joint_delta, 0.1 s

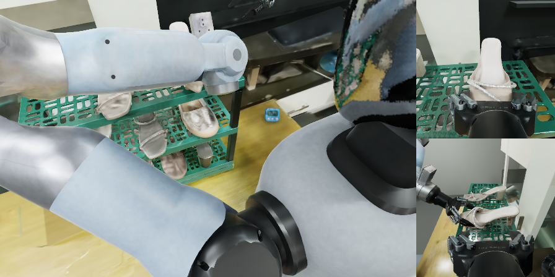R joints -112 -41 90 69 81 -15 -77, 546 -129 595, 5 85 -53, 100 -6 0, 87. L joints 106 54 -94 -128 -151 -5 -64, 511 37 486, 82 -14 -56, -17 -99 0, 89. Camera -70 266 887, 59 -29 -75, -44 -90 0

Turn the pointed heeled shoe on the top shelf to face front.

R500500500500500500500501 L510512504500505476487460
